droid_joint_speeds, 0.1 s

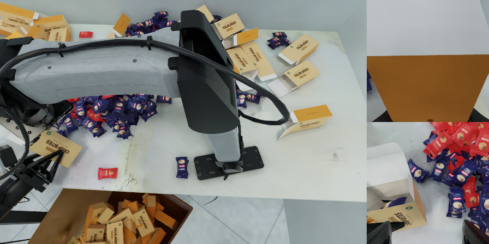R joints 78 106 99 -56 16 31, 140 30 197, 36 37 -86, 69 -72 -3, 63. L joints -97 103 15 68 -55 -45, 100 75 82, 75 -64 -19, -50 -73 48, 40. Camera -121 -246 599, 43 -7 -90, -18 -98 -1

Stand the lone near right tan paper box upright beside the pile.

[-0.16, -0.34, -0.36, -0.15, 0.05, 0.32, 0.35, -0.11, 0.02, 0.07, -0.19, -0.23, 0.28, 0.61]
